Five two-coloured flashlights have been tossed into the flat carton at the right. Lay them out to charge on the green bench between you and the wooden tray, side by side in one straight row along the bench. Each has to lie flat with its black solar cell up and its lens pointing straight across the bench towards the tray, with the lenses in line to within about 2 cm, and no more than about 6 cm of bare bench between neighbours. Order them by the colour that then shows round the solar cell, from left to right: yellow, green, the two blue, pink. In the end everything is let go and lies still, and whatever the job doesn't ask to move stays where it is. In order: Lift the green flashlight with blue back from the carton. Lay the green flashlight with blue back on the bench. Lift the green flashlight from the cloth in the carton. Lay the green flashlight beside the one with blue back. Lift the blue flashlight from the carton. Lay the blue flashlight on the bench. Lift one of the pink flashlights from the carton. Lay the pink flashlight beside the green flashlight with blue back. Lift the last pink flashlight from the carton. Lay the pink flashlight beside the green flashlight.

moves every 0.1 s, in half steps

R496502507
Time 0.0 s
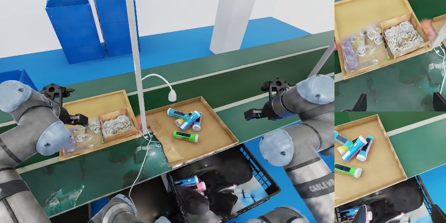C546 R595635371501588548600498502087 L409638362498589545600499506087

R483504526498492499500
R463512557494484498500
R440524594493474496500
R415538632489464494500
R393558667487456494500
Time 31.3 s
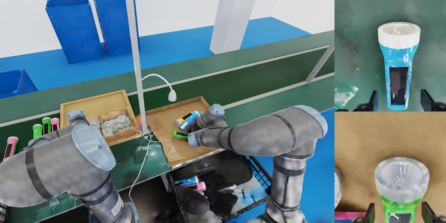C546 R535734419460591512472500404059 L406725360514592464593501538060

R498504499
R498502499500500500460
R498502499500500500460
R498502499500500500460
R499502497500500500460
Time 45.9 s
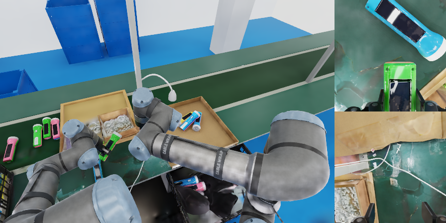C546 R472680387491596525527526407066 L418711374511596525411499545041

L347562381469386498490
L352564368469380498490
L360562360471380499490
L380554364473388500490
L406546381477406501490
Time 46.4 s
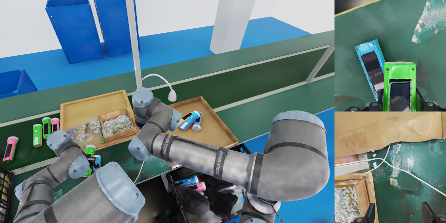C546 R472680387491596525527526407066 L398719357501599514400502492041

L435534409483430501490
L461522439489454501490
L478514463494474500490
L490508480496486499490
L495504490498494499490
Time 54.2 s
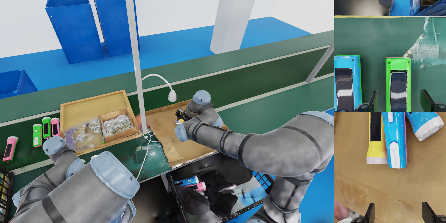C546 R524708422477594525564534431066 L390726346497600503408498461059

R609574617515478501500
R594562593513482500500
R569546566508486501500
R541530541506492500500
R522516522
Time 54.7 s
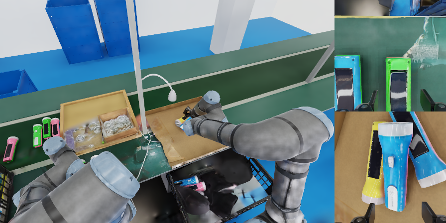C546 R538718436474592528570538440066 L390726346497600503408498461059

R511508512
R504504506
R501502504
hold
hold
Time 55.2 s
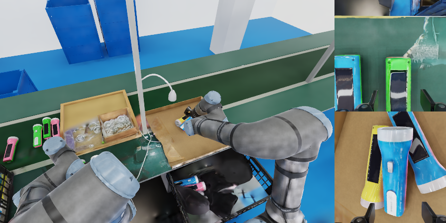C546 R539719438474592529571538441066 L390726346497600503408498461059

hold
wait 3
R506500508496502494504
R511498518494506487500
R518498529492508480500
R518498529492508480500
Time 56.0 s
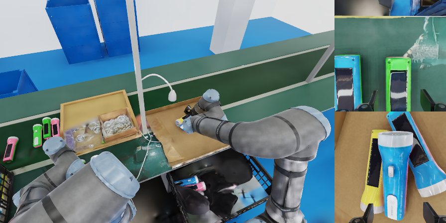C546 R540718439477593527571536439069 L390726346497600503408498461059

R519498533490508478500
R520496536490510478500
R521496538489510475500
R519496533490510478500
R521496534490510478500
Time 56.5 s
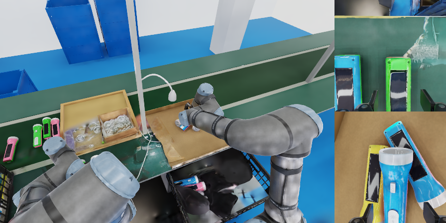C546 R543718445490597523571523433070 L390726346497600503408498461059

R520496536491510476500
R521496538489510475500
R519496533490508478500
R515510526493506483500
R511522518495504490500
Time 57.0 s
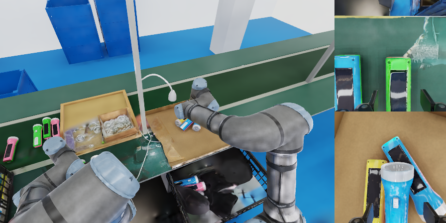C546 R546717450502598519570512430070 L390726346497600503408498461059

R506534513497502495500
R505542510
R504536508
R504534508
R504534506
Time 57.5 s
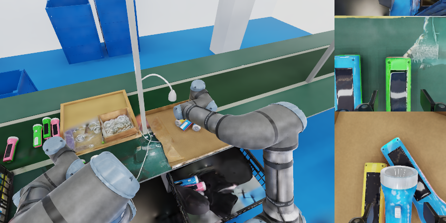C546 R546722452504598518569510429070 L390726346497600503408498461059

R504534506
R503534503
R503526503500500500460
R504518501500500500460
R504512501500500500460
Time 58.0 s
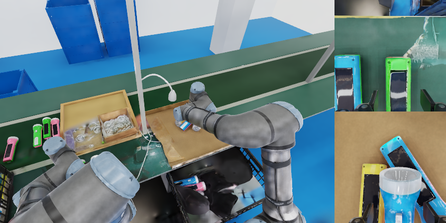C546 R547726453504598518569510429062 L390726346497600503408498461059

R503506499
R503504499498500499460
R503504499498500499460
R503504499498500499460
R503504499498500499460
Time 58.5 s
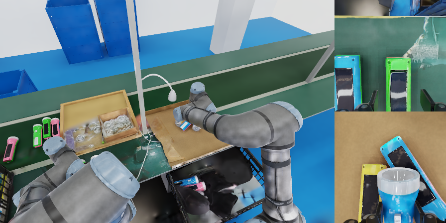C546 R547727453504598518570510429044 L390726346497600503408498461059

R503502499
R503502499
R503502499
R503502499
R503490499
R503478499
R503466499
R501456498
R499452502
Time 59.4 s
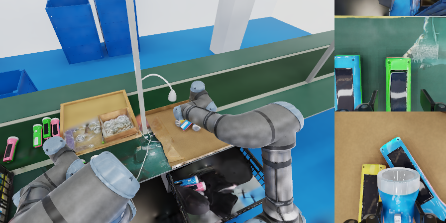C546 R547724453504598517570509429044 L390726346497600503408498461059

R500450500
R499448502
R499446502
R499444502
R499448502
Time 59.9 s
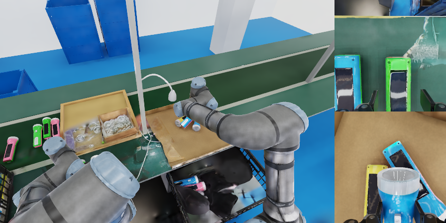C546 R547718453504598517570509429044 L390726346497600503408498461059

R500460500
R500470500
R500480500
R500486500
R499490502
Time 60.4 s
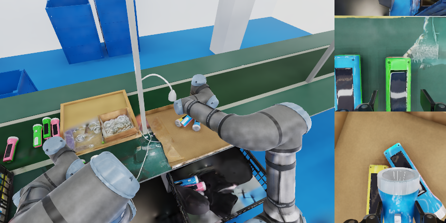C546 R547714452504598517570509429044 L390726346497600503408498461059

R499490502
R499492502
R499494502
hold
hold
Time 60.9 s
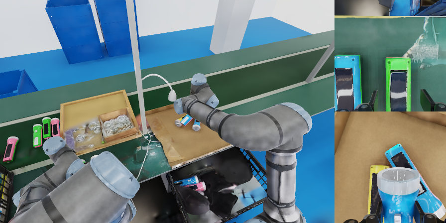C546 R547713453504598517570510429044 L390726346497600503408498461059

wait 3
R499502497503498499490
R492504491504488499490
R483504482510476501490
R471504467515460501490
R462504454521444500490
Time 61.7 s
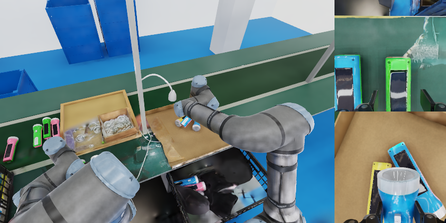C546 R546713451502598521575512435044 L390726346497600503408498461059

R456502442527430500490
R452500428532420500490
R453496413537412497490
R456492404540410494490
R461488395543410491490
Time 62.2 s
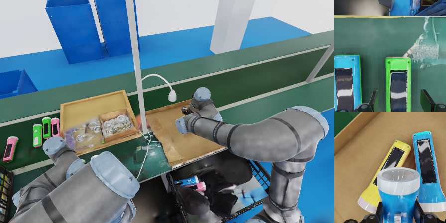C546 R539713440491593536595519474044 L390726346497600503408498461059

R468484391544412489490
R474482393544420489490
R480482399539428490490
R486484413535442490490
R492488434526456492490
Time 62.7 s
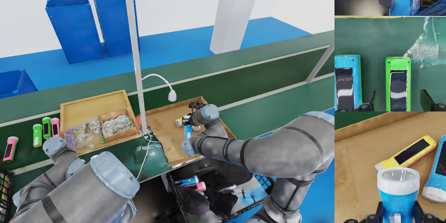C546 R535711427480585549598516514044 L390726346497600503408498461059

R495492456516472495490
R496496473509484497490
R496498486504492499490
R498500493
R497500495
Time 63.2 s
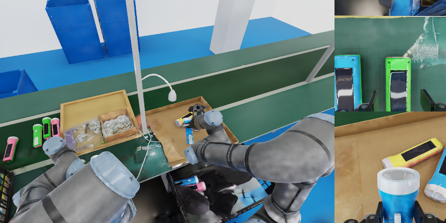C546 R535710421476582552596512526044 L390726346497600503408498461059

hold
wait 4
R497500501501498498490
R489500503505492497490
R473498504510484495490
R454496506519474494490
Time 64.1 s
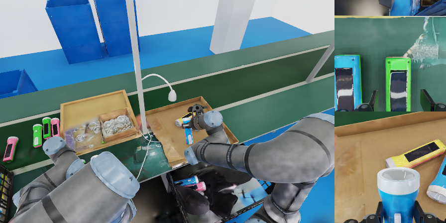C546 R533709421474581553595511530044 L390726346497600503408498461059

R434494504526464492490
R415492502533454488490
R398488496540446486490
R383486491548438482490
R371480483557432481490
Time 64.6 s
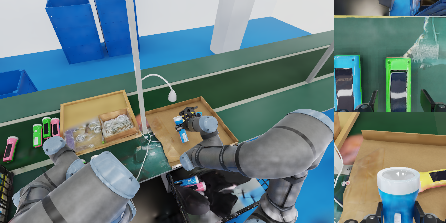C546 R520708421465573559585498553044 L390726346497600503408498461059

R362476472564428479490
R355472459571426477490
R353466446577424477490
R355462434582424474490
R360458421586426473490
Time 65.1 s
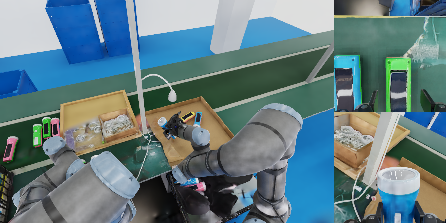C546 R498703415448554566557465574044 L390726346497600503408498461059

R366454408590430475490
R376450397594434476490
R387448388595438478490
R400448379597444481490
R414448375594450482490
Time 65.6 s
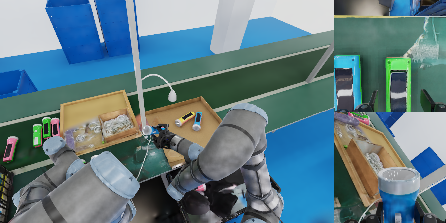C546 R479695400430529565525425561044 L390726346497600503408498461059

R428448373593456484490
R441450376588462487490
R455452380585468490490
R467456386578474492490
R477460396571478496490
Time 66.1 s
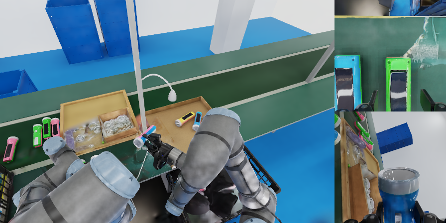C546 R471687381418506557511404525044 L390726346497600503408498461059

R486466407562484497490
R492472422553488498490
R497478438542492499490
R500486456530494499490
R500492473519496500490
